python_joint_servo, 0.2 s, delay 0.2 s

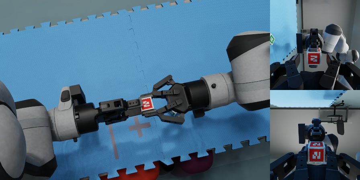R joints -71 62 59 -146 52 136 -23, 371 -16 208, 0 100 0, -100 0 0, 31. L joints 3 30 -1 -142 -88 90 38, 371 11 208, 0 -100 0, 1 0 100, 60. Camera 169 61 925, 33 -7 -94, -22 -98 0
right.servo_j([-1.244, 1.082, 1.025, -2.547, 0.906, 2.372, -0.401])
right.gripper.move(0.031)
left.servo_j([0.048, 0.532, -0.014, -2.484, -1.528, 1.572, 0.657])
left.gripper.move(0.060)

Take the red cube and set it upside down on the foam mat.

right.gripper.move(0.000)
left.servo_j([0.034, 0.526, -0.038, -2.491, -1.571, 1.588, 0.658])
left.gripper.move(0.052)
